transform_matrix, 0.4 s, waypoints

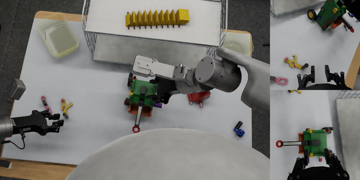R 391 13 163, 11 51 -85, 99 -7 9, 37. L 290 289 83, 35 -76 -55, -65 -62 45, 24. Camera 96 34 1021, 32 4 -95, 11 -99 0
right matrix: 0.013 0.994 0.109 0.391 0.856 -0.067 0.513 0.013 0.517 0.087 -0.851 0.163; gripper: 0.037
left matrix: 0.679 -0.648 0.345 0.290 -0.201 -0.616 -0.761 0.289 0.706 0.448 -0.549 0.083; gripper: 0.024

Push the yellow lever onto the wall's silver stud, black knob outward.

right matrix: 0.070 0.997 0.046 0.395 0.862 -0.083 0.500 0.022 0.502 0.005 -0.865 0.157; gripper: 0.038
left matrix: 0.579 -0.723 0.376 0.290 -0.347 -0.636 -0.689 0.310 0.738 0.269 -0.619 0.082
